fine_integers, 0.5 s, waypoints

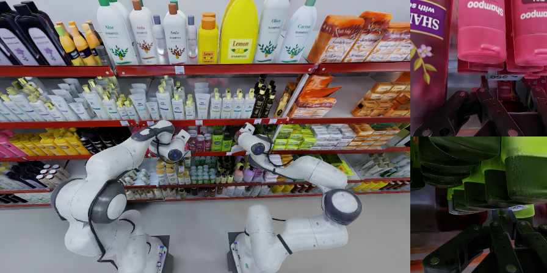R 624 -216 507, 87 25 -43, -27 96 1, 14. L 616 123 464, 86 5 -50, -7 100 -1, 40. Camera -129 -18 1276, 66 -4 -75, -4 -100 1
62439,-21555,50687,-2746,20020,1815,1367,61605,12271,46360,-772,20935,292,4036

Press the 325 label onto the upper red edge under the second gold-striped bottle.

62387,-22754,50487,-2754,20065,1695,1398,55610,12530,52360,-785,21128,299,2823
